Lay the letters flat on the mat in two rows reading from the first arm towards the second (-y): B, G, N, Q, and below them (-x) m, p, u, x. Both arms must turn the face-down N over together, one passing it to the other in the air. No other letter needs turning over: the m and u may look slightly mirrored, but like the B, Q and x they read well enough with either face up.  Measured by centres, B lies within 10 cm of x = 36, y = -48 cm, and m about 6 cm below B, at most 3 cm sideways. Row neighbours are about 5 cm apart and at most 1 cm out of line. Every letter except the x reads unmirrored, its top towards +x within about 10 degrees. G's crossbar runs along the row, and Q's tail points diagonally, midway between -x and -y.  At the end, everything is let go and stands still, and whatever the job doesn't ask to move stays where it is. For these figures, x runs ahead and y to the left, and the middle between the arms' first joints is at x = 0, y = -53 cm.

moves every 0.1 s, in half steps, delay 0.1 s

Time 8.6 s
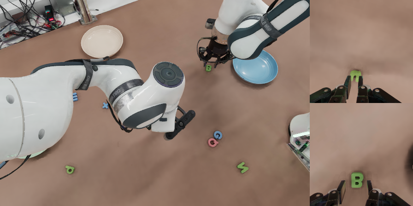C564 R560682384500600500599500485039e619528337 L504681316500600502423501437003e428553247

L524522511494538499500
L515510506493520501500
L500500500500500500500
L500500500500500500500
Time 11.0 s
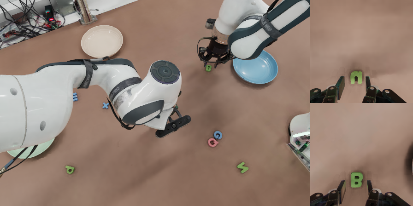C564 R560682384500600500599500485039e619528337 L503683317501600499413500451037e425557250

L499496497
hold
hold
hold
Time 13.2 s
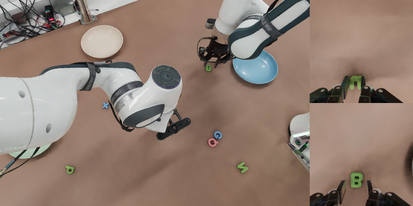C564 R560682384500600500599500485039e619528337 L503686317500600500414500449021e427558250

L503486502500500500478
L515482502
L525478500
L526480498
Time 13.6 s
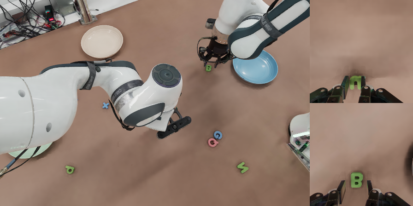C564 R560682384500600500599500485039e619528337 L504685318500600501414501449021e427558250

L523482495497502501490
L513488493
L504492493
L498494492494500503490
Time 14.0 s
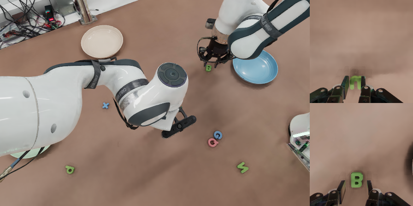C564 R560682384500600500599500485039e619528337 L507684318501600502413502450021e428558250

L498494492494500503490
L499496490495500502490
L500494491
L499496493
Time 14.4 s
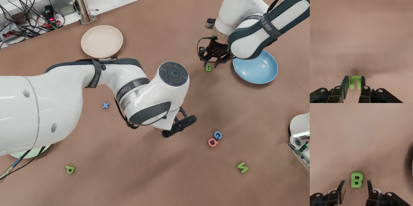C564 R560682384500600500599500486039e619528337 L507683318500600501413500450021e429558250

L498498495
L497498496
hold
hold
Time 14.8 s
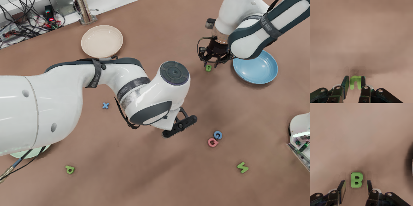C564 R560682384500600500599500486039e619528337 L507683318500600500414500449021e428558250

hold
hold
hold
hold
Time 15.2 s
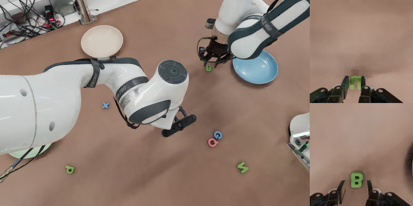C564 R560682384500600500599500485039e619528337 L507683317500600500413500450021e428558250

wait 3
R500510504
R501518507
R500526509
R499534511
R497534510 L503508499
R496532511 L504514497
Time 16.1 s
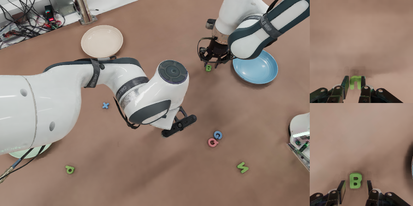C564 R561683384501600500599499485039e619529337 L507683317500600500413500450021e428558250

R493526512 L505520498
R493522512 L505522498
R493520512 L506520501
R493518512 L504514505
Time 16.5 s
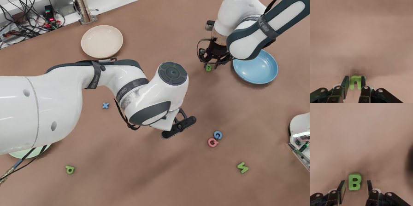C564 R561685384500600499599500485039e618530339 L507685316500600498413499450021e428559251

R496518511 L505510507
R498514508 L505506512
R498508503 L505504512
L505504512
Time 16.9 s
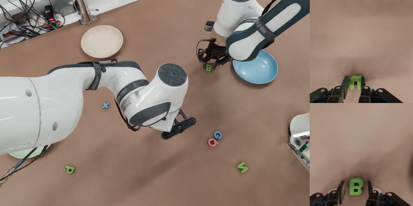C564 R560687386500600500599500485039e617531340 L507686315500600497413499450021e428560251

L505504512
R499496497 L505504512
R499494497500500500461 L503502511503500502514
R502494497500500500461 L501500510503500502514
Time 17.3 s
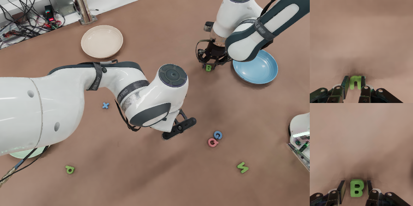C564 R560687386500600500599500486031e616531341 L507686316500600499413500450025e429560251

R501486498500500500462 L500492509502500501514
R503478499500500500476 L499484506502500501507
R502462497500500500476 L496468503
R501446494498500499476 L494452499
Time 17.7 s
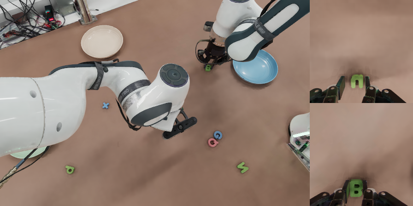C564 R559687386499600501599501486024e617531340 L508686317500600500413500450035e429559251

R487434479499496497490 L474440485499494502500
R473428462497492498490 L454432472499488502500
R439436432497486498490 L408440442496476503500
R415450410497480498490 L369452414494468503500
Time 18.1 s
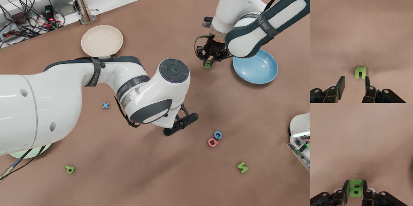C564 R555679384500600502600501490024e618529336 L506679319501600502415502447035e426555248

R390468389497476498490 L336466391495460502505
R375482378497474498490 L318478379495456502505
R369492377497474498490 L308484371495452502505
R366500382497474496490 L307486366496450503500
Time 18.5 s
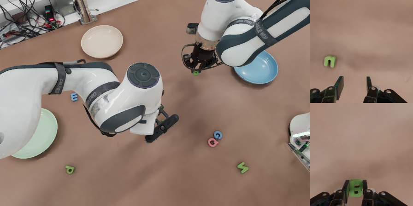C564 R537674367498600501600502507024e615528331 L484677308501600500428501431040e418543239

R366508387496474495490 L310486368498450503500
R361512391497474494490 L313486367498450503500
R359514392497474494490 L314492370499450506500
R356516393498474495490 L313500371499450506500
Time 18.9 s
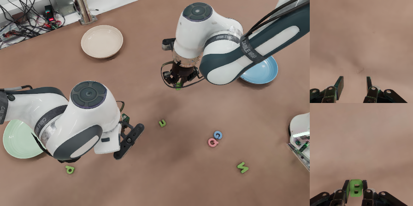C564 R514674347498600501597501525024e605533328 L456677292503600499450501414040e412530222

R355522390497474496490 L317510376501452507500
R355528390497474496490 L322518381501454507500
R359536392498476495490 L348522395501462507500
R361542396498476495490 L372524409499468506500
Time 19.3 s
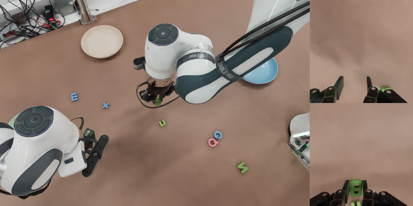C564 R494676330498600501591501541024e593543326 L432680279502600500470500405040e411525212

R377544412498480495490 L413518434500478504500
R396542428497484496490 L447514452498486503500
R428536456497492496490 L470506467498492503500
R454526477497496496490 L481500476
